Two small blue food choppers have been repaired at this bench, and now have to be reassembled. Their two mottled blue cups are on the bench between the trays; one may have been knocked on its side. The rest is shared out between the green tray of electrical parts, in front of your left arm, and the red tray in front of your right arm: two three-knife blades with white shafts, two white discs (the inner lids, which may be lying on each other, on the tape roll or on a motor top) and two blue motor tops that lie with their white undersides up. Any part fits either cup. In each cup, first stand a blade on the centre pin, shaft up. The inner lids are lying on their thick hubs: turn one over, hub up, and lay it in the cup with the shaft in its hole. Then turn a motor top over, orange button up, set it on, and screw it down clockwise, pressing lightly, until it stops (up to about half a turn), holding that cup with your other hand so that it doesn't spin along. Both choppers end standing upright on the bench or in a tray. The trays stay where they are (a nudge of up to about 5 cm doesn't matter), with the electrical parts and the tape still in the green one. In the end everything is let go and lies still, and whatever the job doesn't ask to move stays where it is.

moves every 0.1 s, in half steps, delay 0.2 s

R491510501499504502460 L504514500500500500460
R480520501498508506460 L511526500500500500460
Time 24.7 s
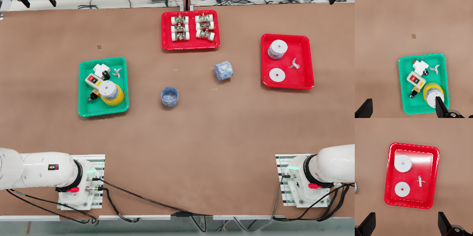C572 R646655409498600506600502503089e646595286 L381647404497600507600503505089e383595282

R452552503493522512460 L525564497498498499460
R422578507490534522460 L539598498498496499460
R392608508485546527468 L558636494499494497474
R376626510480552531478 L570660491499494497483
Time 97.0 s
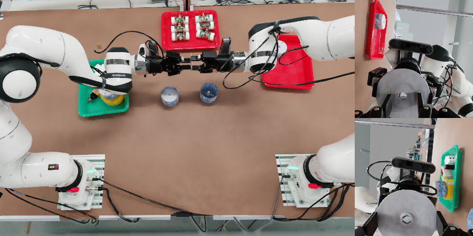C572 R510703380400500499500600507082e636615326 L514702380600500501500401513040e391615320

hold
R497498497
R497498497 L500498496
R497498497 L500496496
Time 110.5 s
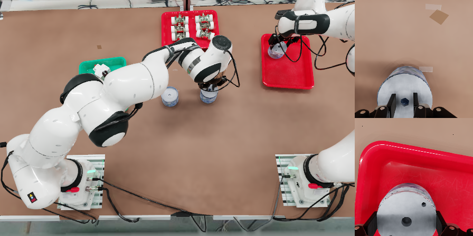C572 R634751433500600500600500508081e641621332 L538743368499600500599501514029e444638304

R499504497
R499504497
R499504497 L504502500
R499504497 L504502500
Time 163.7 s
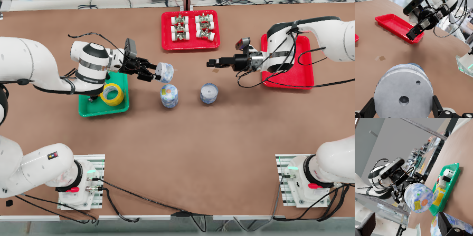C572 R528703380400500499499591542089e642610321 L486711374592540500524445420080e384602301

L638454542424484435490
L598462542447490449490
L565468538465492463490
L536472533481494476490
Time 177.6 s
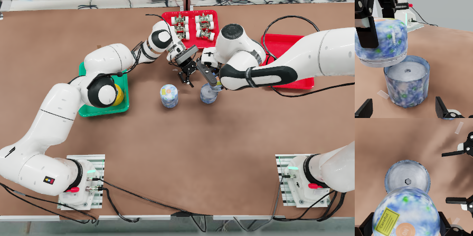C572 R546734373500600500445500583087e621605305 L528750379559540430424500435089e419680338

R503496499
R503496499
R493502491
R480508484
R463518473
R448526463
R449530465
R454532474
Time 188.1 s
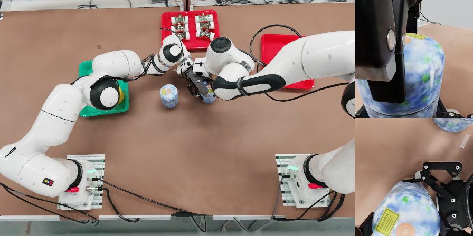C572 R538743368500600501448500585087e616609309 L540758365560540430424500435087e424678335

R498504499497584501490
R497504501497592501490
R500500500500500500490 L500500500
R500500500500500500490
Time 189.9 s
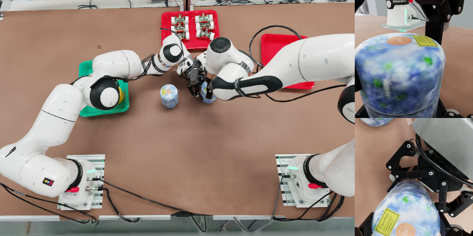C572 R538743368500600501522498598087e614609307 L540758365560540430424500435087e424678335

R500504500496504500490
R500504500
R500504500
R500504500
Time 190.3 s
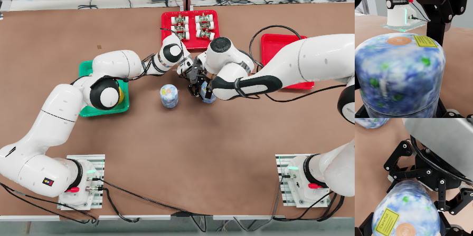C572 R538743368500600501524499597087e614609307 L540758365560540430424500435087e424678335

R500504500
R500504500
R500504500
R500504500
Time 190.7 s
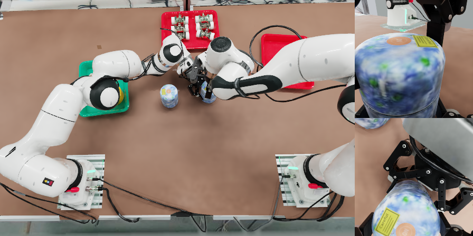C572 R538743368500600501525499597087e614609307 L540758365560540430424500435087e424678335

R500504500
R500504500
R499504502497512501490
R499504502497522501490
R499504502497546501490
R501504503497566501490
R501504503497584501490
R500500500500500500490
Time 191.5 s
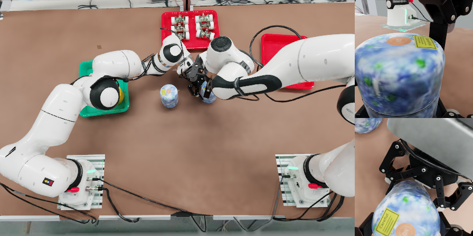C572 R538743368500600501542499591087e614609307 L540758365560540430424500435087e424678335

R500500500500500500490
R500500500500490500490
R500500500500494500490
R500500500500494500490
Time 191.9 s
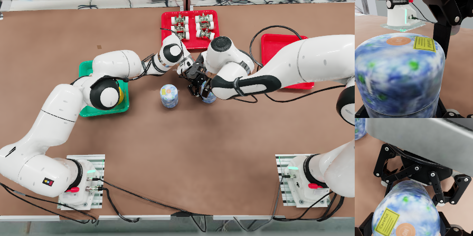C572 R538743368500600501547499588087e613608306 L540758365560540430424500435087e424678335

R500500500500504500490
R500502500498514499490
R500502500498530499490
R500504500497544501490
R500504500497538501490
R500504500496526500490
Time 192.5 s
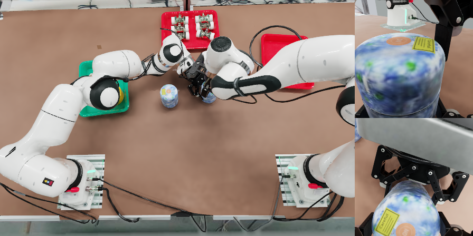C572 R538743368500600501557499582087e613608306 L540758365560540430424500435087e424678335

R500500500500500500490
R500500500500500500490
R500492494
R500492494
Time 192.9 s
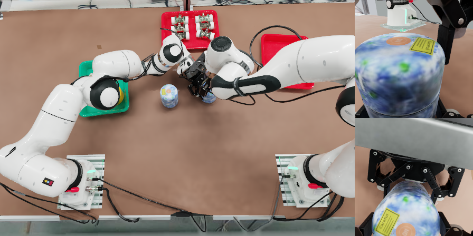C572 R538743368500600501562499579087e613608306 L540758365560540431424500435087e424678335

R500494494500504500490
R500494494500514500490
R500496494498532499490
R500496494497546501490
R500496494497538501490
R500496494497526501490
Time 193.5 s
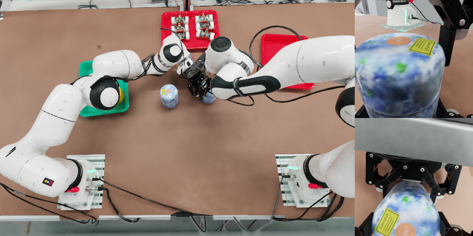C572 R538743368500600502571499571087e613608306 L540758365560540431424500435087e424678335

R500496494497514501490
R500496494497508501490
R500496494
R500496494
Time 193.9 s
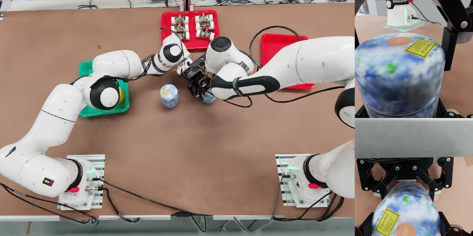C572 R538743368500600501578499563087e612608305 L540758365560540431424500435087e424678335

R500496494
R500496494
R500496494
R500496494
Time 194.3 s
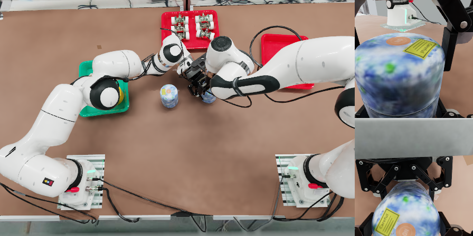C572 R538743368500600501579499562087e612608305 L540758365560540431424500435087e424678335

R500496494
R500496494
R500496494
R500496494
R500496494
R500496494498510499490
R500496494497520501490
R500496494497544501490
R500496494497564501490
R500496494498566499490
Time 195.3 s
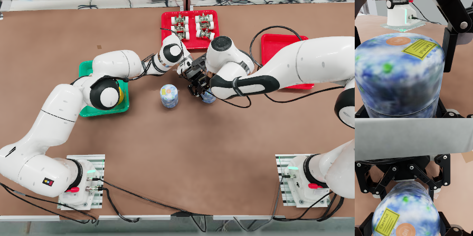C572 R538743368500600501584500554087e612608305 L540758365560540431424500435087e424678335

R500496494498560499490
R500496494498540499490
R501496496497532501490
R503496499497522501490 L503500503
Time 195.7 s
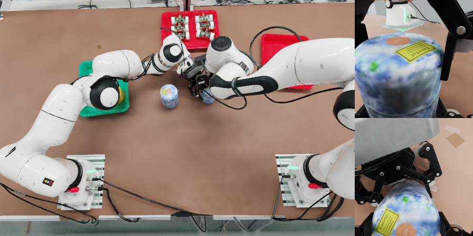C572 R538743368501600501595499531087e611608304 L540758365559541430423500436087e424677335

R503496499499516502490 L506500502
R501496498499512502490 L506500500
R501496498499512502490 L506500500
R501496498499510502490 L506500500
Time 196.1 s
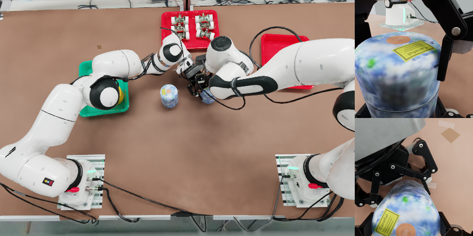C572 R538743368501600501597499526087e611608304 L539758365559541430423500436086e423677335

R501496498499510502490 L506500500
R501496498499510502490 L506500500
R501496498499508502490 L506500500
R501496498499508502490 L506500500
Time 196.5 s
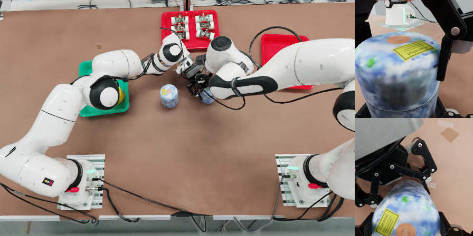C572 R538743368501600500597499525087e611608304 L539758365559541430424500436086e423677335

R501496498499508502490 L507500498
R501496498499508502490 L507500498
R501496498499508502490 L507500498
R501496498499506502490 L507500498
R498496499499506502490 L505500498
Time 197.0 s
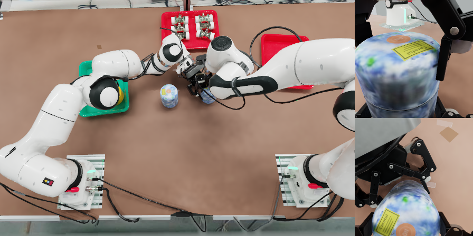C572 R538743368501600500597499524087e611608304 L540758365559540430424499435086e423677336

R498496499499506502490 L505500498
R500494496499506502490 L504500500
R498492493499506502490 L503500499
R498492493499506502514
R498492493499506502500
R498490493499508502500
R498488493499508502500
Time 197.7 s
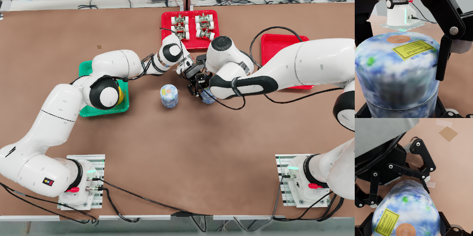C572 R538743368501600500597499524088e611608304 L540758365560540430424499435085e423677336

R493464495501520503500
R491440496501532503500 L494500498
R489408496501540503500 L494500498
R489382496501540503500 L493500497
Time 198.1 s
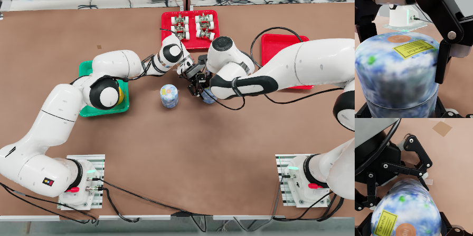C572 R540743367501600499599499511089e612607303 L541758365561540431425499433085e423677335

R494362500501526503500 L493500497502504501504
R500356504503512503500 L493500497
R526362510 L486496503
R547370512 L479492511
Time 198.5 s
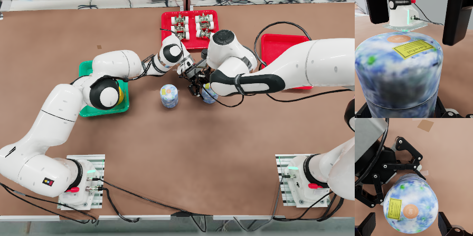C572 R538730366501600499600499493089e616604298 L541758365561540431425500433089e423677335

R565380510 L463480531
R574386507 L445470549
R567410504502494501500 L428458564
R554432504502492501500 L418454569499506502500
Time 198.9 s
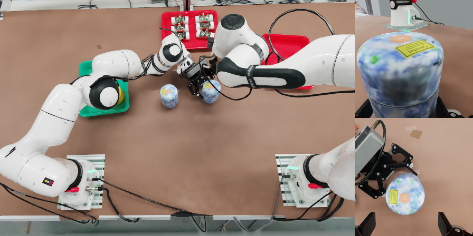C572 R544714367501600499599499490089e623599292 L540757368562540432426500433089e422677336

R535456503502490501500 L415446559499508502500
R525472503502490501500 L416440547499506504500
R517478506502490501500 L413426525499506504500
R514478508502490501500 L408412505498508506500
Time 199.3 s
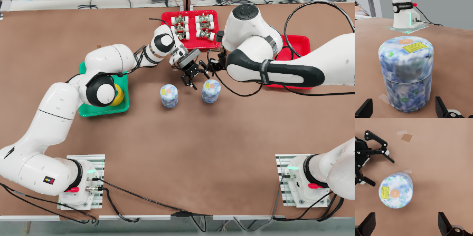C572 R549708366501600499599499489089e628597289 L530750379563540433426502432089e418675338

R513476509502490501500 L408412488496508505500
R513476509502490501500 L412416479496510505500
R512478507502490501500 L431440473497508503500
R509480505502494501500 L451462472496508500500
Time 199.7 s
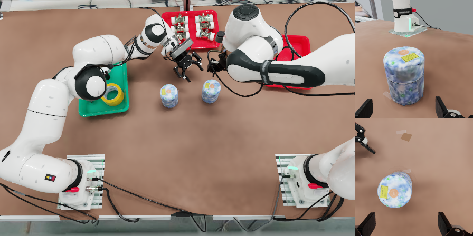C572 R549708366501600499600499491089e629597288 L521739383562541433426501432089e412666340

R504488501 L468482473496506500500
R501496498 L479492477496506499500
L485494483497506497500
R500506500 L485492488497504497500
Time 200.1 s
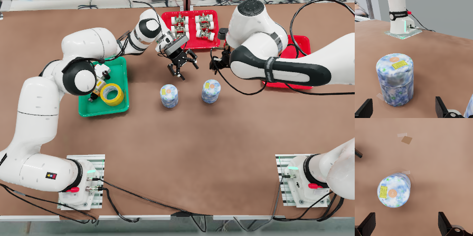C572 R551705367500600500600500493089e630596287 L517735381560542432425499433089e408658341

R502506501 L486490492
R501506503 L486488492
R500504504 L487488495
R500502504 L493488497
